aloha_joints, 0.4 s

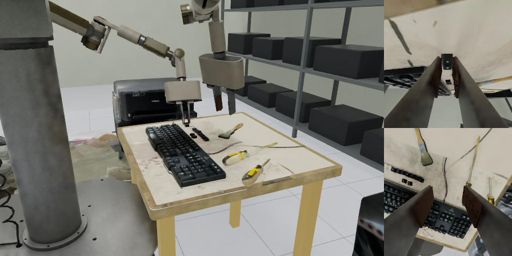R joints -15 77 -81 -113 -76 -131, 554 -96 153, 20 8 -98, 36 -93 -1, 46. L joints 28 63 -51 67 -60 92, 532 195 22, -10 -51 -85, 98 -19 0, 16. Camera 112 -884 421, 36 87 -35, 92 -38 0
[0.488, 1.100, -0.891, 1.166, -1.055, 1.599, 0.19, -0.259, 1.342, -1.413, -1.971, -1.330, -2.278, 0.55]

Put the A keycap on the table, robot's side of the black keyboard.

[0.469, 1.078, -0.923, 1.168, -1.067, 1.580, 0.14, -0.259, 1.342, -1.413, -1.971, -1.330, -2.278, 0.54]
